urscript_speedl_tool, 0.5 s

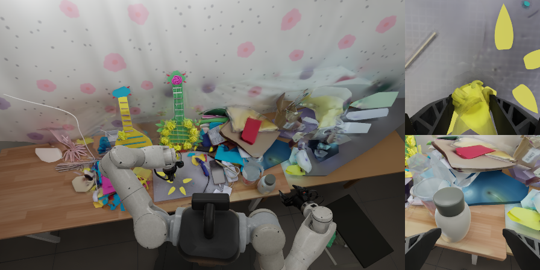R 432 1176 396, -29 58 76, 94 0 35, 82. L -204 1290 533, -1 100 1, 21 1 -98, 38. Camera 1331, -1 85 53, 100 1 0

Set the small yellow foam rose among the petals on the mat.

speedl(in_tool([0.000, 0.000, 0.000, 0.00, 0.00, 0.00]), a=5) # right
rq_move(0) # right
speedl(in_tool([0.043, 0.068, 0.047, 0.00, 0.00, 0.00]), a=5) # left
rq_move(156) # left
